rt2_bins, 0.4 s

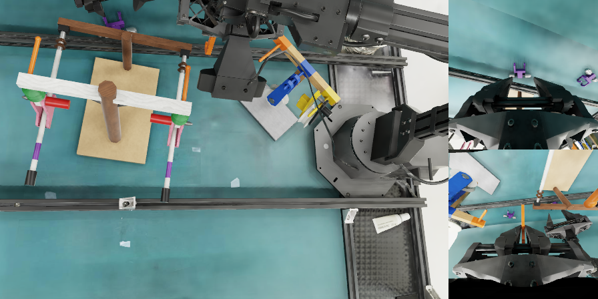R 163 -131 193, 36 3 -93, 4 100 5, 7. L 251 29 72, 6 0 -100, 31 -95 2, 54. Camera -171 -3 758, 22 -22 -95, -3 -97 22

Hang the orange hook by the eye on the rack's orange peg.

0 124 125 128 124 143 75 255 128 128 128 128 128 128 81
